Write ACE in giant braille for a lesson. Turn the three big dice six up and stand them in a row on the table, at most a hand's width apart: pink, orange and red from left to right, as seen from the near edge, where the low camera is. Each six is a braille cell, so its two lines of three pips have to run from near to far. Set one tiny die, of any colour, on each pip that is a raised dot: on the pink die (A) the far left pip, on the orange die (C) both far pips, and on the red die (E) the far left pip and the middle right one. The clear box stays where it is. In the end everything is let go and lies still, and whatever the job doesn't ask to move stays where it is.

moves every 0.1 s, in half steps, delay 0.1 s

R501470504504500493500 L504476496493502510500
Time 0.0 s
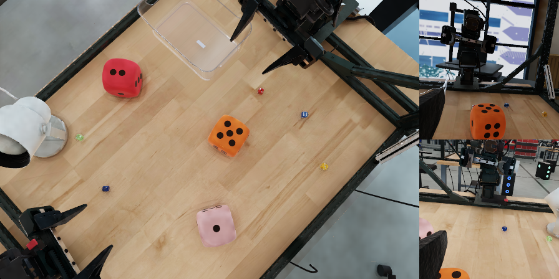C581 R519612307429508430429488570080 L454615231578487562561491421080

R503440506507502485500 L510454493486504520500
R506424509515504472500 L513432490480506531500
R506422509520504464500 L514428489477508539500
R504424510526504461500 L513426487475508543500
R505428511528504459500 L513430487475508543500
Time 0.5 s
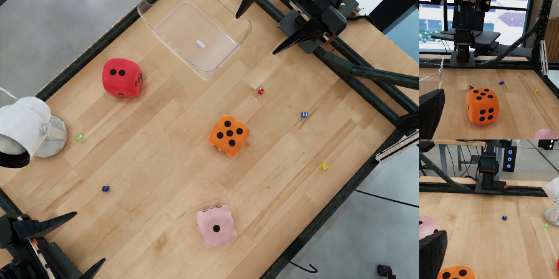C581 R520597309431525432429493570080 L456603229580510559560492420080

R505428511526506461500 L512434486477508542500
R505428511523506464500 L509434486478508541500
R504440510517506475500 L509432486481510538500
R506448509510504485500 L509432486484510535500
R501474501504502493500 L510444487490510524500
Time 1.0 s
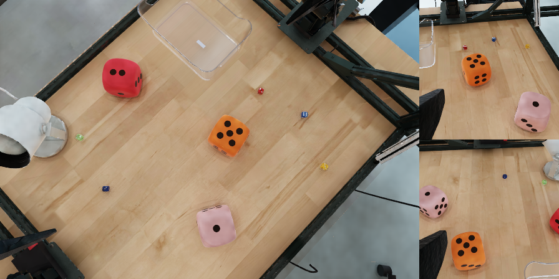C581 R521580311442559444431500572080 L459585226573548548556497417080

R500490500 L507456490494508514500
L506480497497502508500
L501492499
hold
hold
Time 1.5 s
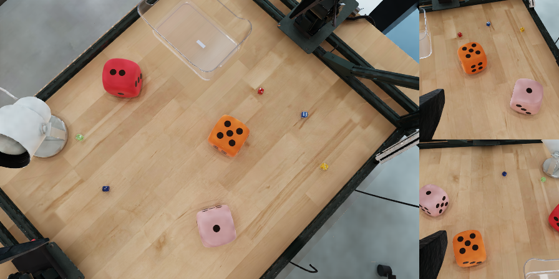C581 R521576311443562446431500573080 L461577224568561541552500414080

hold
hold
R502524487513490499500
R502546473527482496500
R502574459547470497500
R502584453558464500500
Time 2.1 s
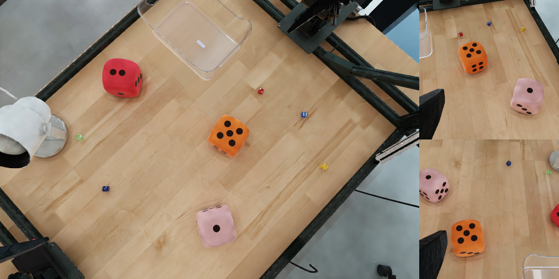C581 R522583307448569449425493566080 L461577225568561541552500415080

R502586453565460504500
R504580455564458505500
R502574459562458507500
R502570459562456507500
R502566462564456508500
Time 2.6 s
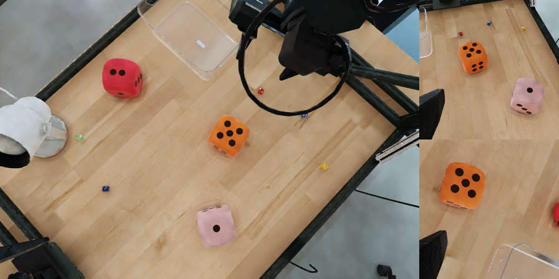C581 R522603296459588476409465523080 L461577225568561541552500415080

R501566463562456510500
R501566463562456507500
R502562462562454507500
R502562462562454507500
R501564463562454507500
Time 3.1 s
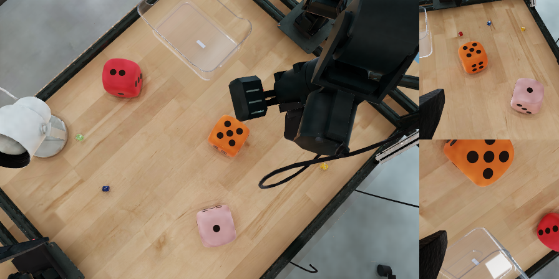C581 R523619286456590509414462466080 L461577225567561541552500415080

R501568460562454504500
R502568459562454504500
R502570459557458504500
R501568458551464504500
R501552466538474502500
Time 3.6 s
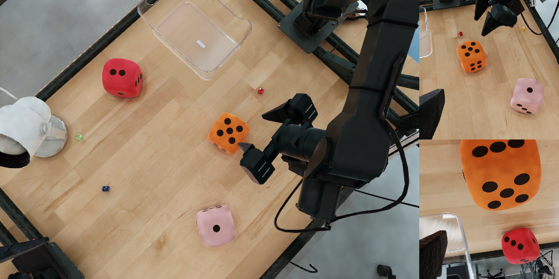C581 R523637276445577532438488423080 L461577225567561541552500415080

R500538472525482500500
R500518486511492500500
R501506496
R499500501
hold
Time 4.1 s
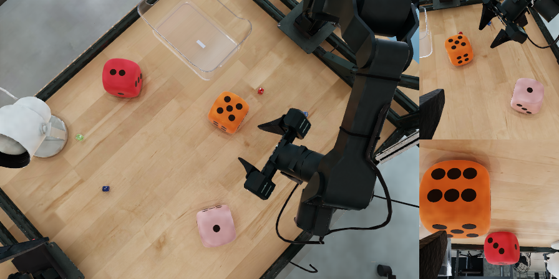C581 R523644272441571538446500416080 L461577225567561541552500415080

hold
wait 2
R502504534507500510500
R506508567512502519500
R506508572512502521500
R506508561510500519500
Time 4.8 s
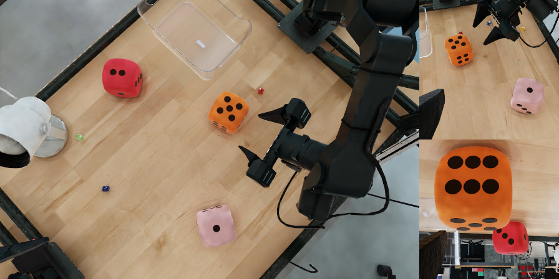C581 R524645280435564542446501416080 L461577225567561541552500415080

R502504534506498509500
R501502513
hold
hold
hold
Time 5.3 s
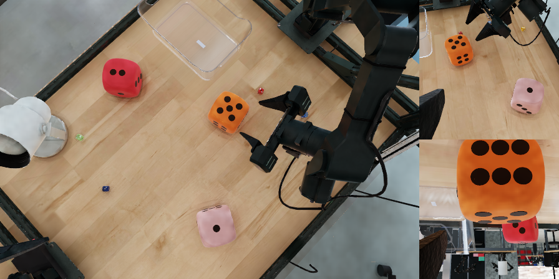C581 R524645286432559543446500416080 L461577225567561541552500415080

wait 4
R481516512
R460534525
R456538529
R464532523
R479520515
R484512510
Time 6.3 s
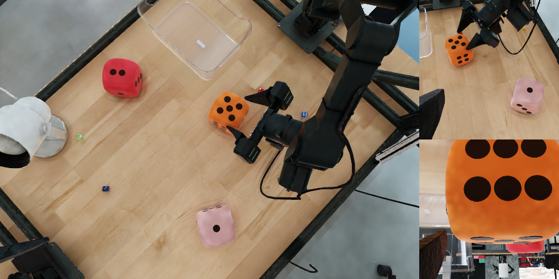C581 R517652291432559543446500416080 L461577225567561541552500415080

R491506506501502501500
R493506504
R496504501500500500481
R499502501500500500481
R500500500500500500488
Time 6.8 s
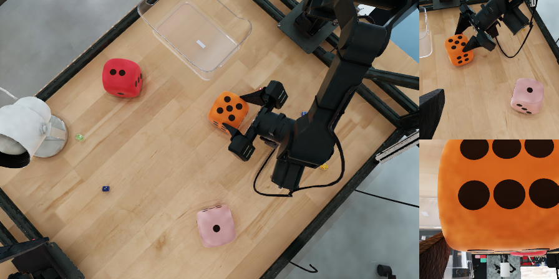C581 R515654293432558544445500416071 L461577225567561541552500415080

R499498499500500500493
R500500500500498500493
R500502500500500500493
hold
R497480494487506501490
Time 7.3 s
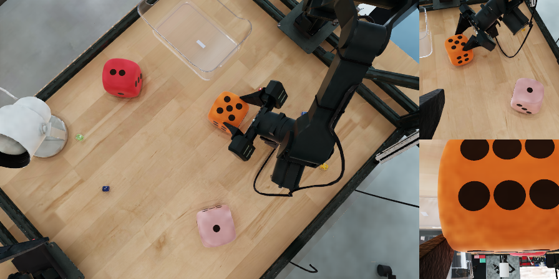C581 R515654293432558544446500416068 L461577225567561541552500415080

R496462493477510502490
R492470486457522505490
R490490481442530506490
R492502477435534505490
R490506476435536505490
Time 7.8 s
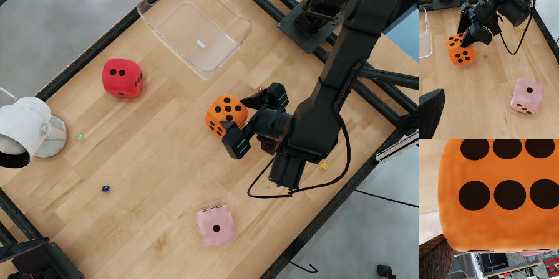C581 R513649290436567537435478427068 L461577225567561541552500415080

R492506477438538502490
R493506473436536500490
R493508473436536498490
R493510473436538498490
R493510473438538493490
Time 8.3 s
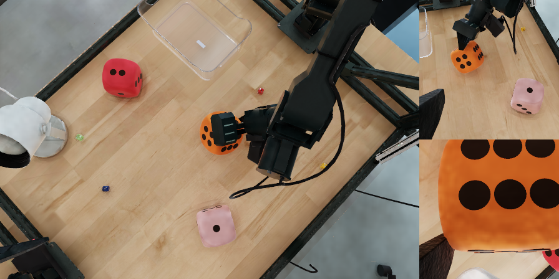C581 R511651283444582513418447478068 L461577225567561541552500415080

R493510470438538493490
R493510467439538489490
R495510466438538488490
R492508460438536485490
R492510457439536483490
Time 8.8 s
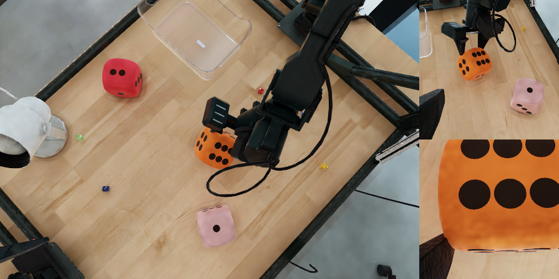C581 R510653277450586489416455529068 L461577225567561541552500415080

R489508452441534479490
R488506447441532479490
R491512453454524481490
R492520463466518482490
R497524480486508488490
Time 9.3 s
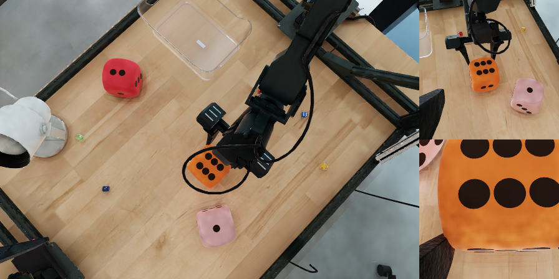C581 R507656264457581460427495568068 L461577225567561541552500415080

R500522492
R500514497
R500510500
R499506501500500500514
R499502499500500500513
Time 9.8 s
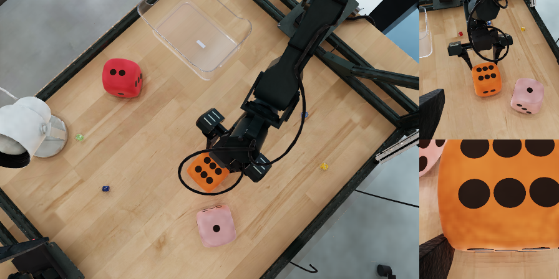C581 R507660262459581458429501570069 L461577225567561541552500415080

R501502499500500500509
hold
hold
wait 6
R507472516500496500500 L516530499500506500500
R515444533500494503500 L527558496499510501500
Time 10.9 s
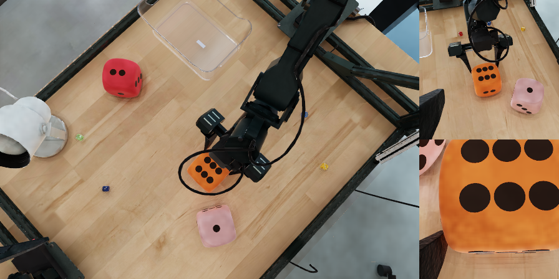C581 R507659262459581458429500570079 L461578225568561541552500414080

R486418552500486506500 L543592495500514500500
R458404563503478509500 L551608495503516494500
R432408574506472509500 L557618495506516489500
R427420577510470507500 L555616494509516486500
R418446585513468502500 L557614492509516486500
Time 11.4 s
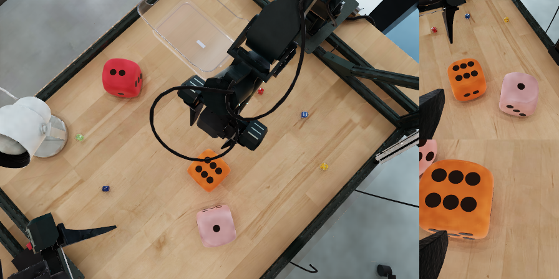C581 R498639277462580453418495558079 L472602223575558533541499409080

R412466590514468497500 L555616494506514489500
R408486595510466493500 L554616492503514494500
R406496596507464490500 L555618494501514499500
R407502593497466491500 L552610494499512504500
R407502593490468493500 L547602494496510510500
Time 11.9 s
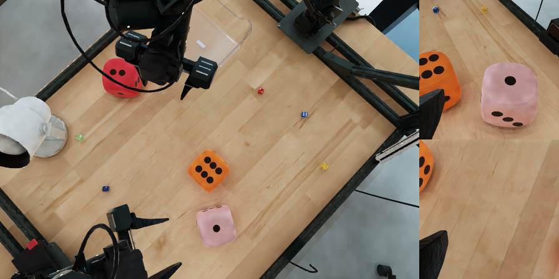C581 R477633297478584451406495534079 L485629222581552526530500405080

R408514592483472497500 L535574496496508510500
R407524590479474498500 L524554496497504508500
R415534582477480502500 L513526499
R422538572480484505500 L504508499
R447534551486492505500
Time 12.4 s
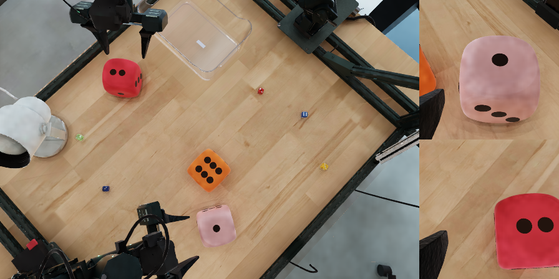C581 R452640322494575435401501511079 L493646220579558520525500403080

R463526536490496504500
R483512517
R494502506
hold
hold
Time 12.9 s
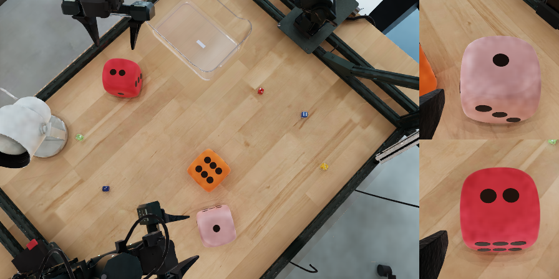C581 R446644328495571430400500508079 L493646220579558520525500403080

hold
hold
L521516505
L547530511
L548534512
L541528511
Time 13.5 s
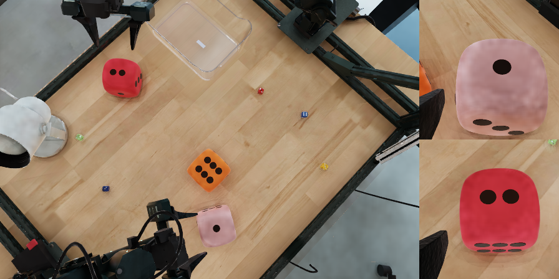C581 R446644328495571430400500508079 L497649221579558520525500403080

L527522508
L518512505
L510508502
L508504500
L504504501500498500481
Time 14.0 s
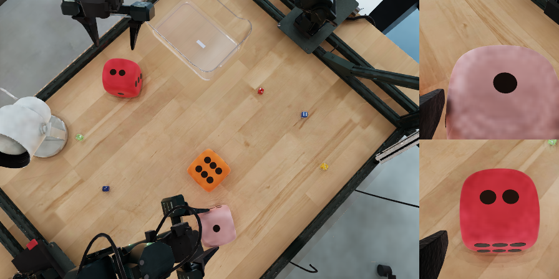C581 R446644328494571430400500508079 L503654223579558520525500403080

L501502501500498500481
L500502500500500500488
L500500500500500500494
L500502500500500500494
L501500499500500500494
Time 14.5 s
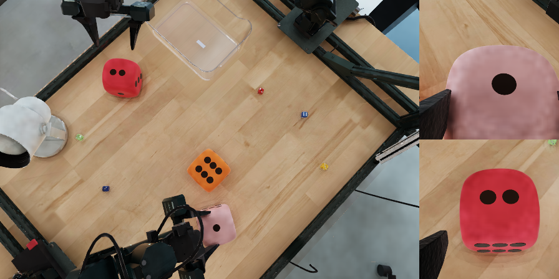C581 R446644328494571430400500508079 L504654223579558521526500403068

L499500499500500500504
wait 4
L496480499486496503500
L489462494473492504500
L483470494453482509500
L480490494440474516500
L483500497435470522500
L485502496437470524500
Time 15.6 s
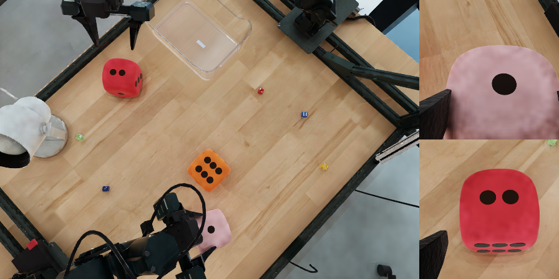C581 R446644328494571430400500508079 L500650222571570510541471413068

L486506497440468527500
L486508497440464530500
L486508497441464532500
L486508497443464533500
L483510494447464534500
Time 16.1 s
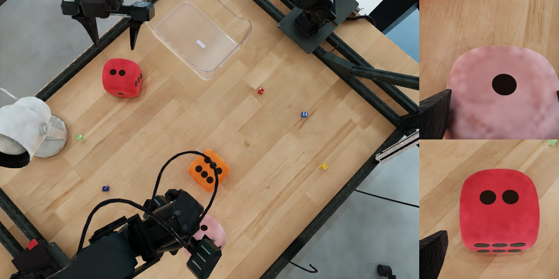C581 R446644328494571430400500508079 L497651222551585488573450453068

L482512493447462537500
L482512493448460539500
L480512491448460539500
L478514488450462543500
L475514485451462547500
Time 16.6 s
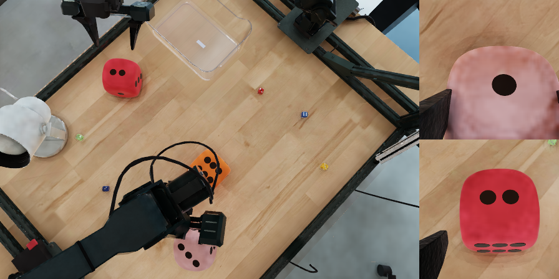C581 R446644328494571430400500508079 L492654220530588462595469501068

L479516487460470542500
L487518490467476535500
L492520494481486518500
L497518497493494507500
L499514499
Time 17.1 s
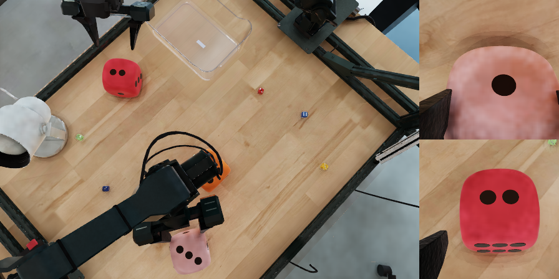C581 R446644328494571430400500508079 L488658218515581444597500526068

L501510499
L500506500500500500514
L500504500500500500513
L500502500500500500509
hold
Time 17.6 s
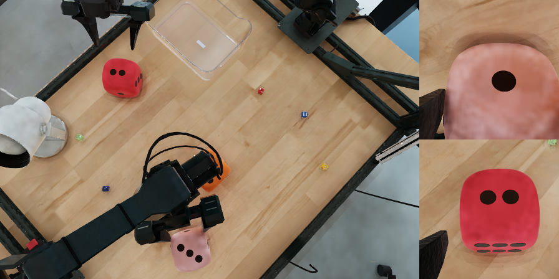C581 R446644328494571430400500508079 L489660218516581444596500526078

hold
hold
L496474513504500501500
L491448525508498503500
L496424515532496510500
L499416501553496518500
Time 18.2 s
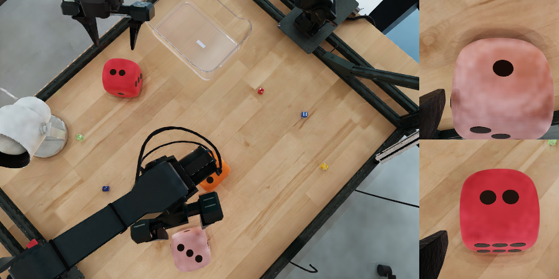C581 R446644328494571430400500508079 L488656220515583446596500527079

L503416489565492521500
L504420485566488517500
L510436468568492515500
L514450451566494514500
L514480437566500517500
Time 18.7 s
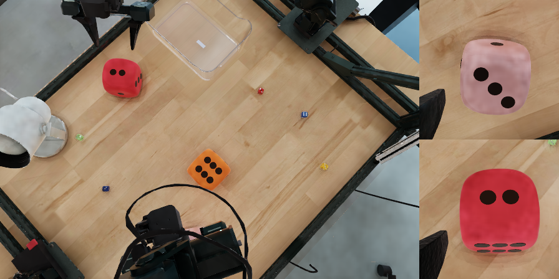C581 R446644328494571430400500508079 L490635216501600502595498532079

L514504431566502519500
L514532445559504521500
L512546461552506519500
L507542479537504515500
L507532485525504509500
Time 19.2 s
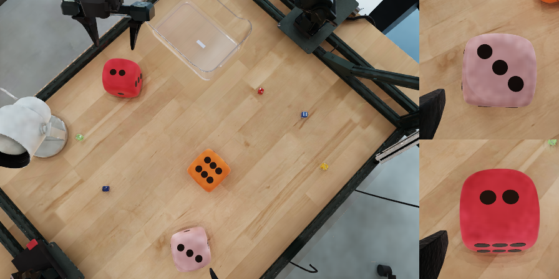C581 R446644328494571430400500508079 L493639203488587548596498528079

L502516493511502506500
L500506497
hold
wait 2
L497522517
L494546534
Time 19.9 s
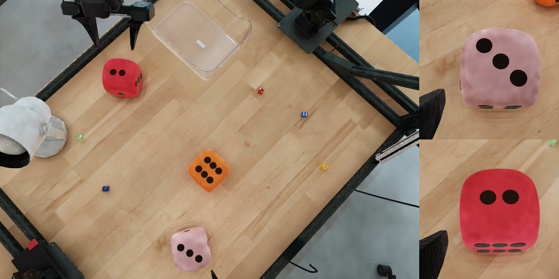C581 R446644328494571430400500508079 L493644201485580557597500526079

L492552535
L494542528
L494528520
L497518514
L500508508
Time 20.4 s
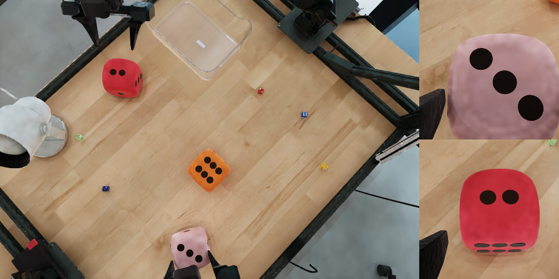C581 R446644328494571430400500508079 L491653208485581557596500526079

L500506506
L500504503500500500482
L499502501500500500482
L500502500500500500488
L500500500500500500494
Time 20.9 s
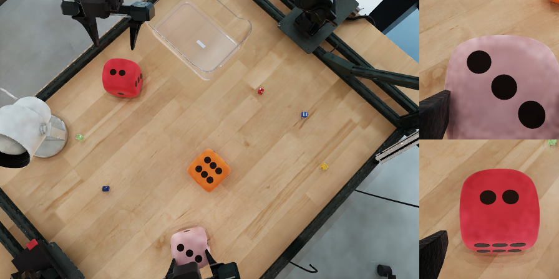C581 R446644328494571430400500508079 L491655209485581557597500526068

L500500500500500500494
L500500500500500500494
L494482511490496498504
L491464520480492494500
L485470537461484491500
L481486549442478489500
L479500553435476485500
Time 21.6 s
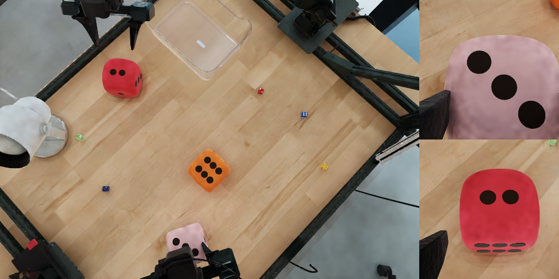C581 R446644328494571430400500508079 L489650213484588545595500532068

L479502551437478481500
L478504546437482475500
L477506542435482471500
L477508542441484465500
L477510539444482462500
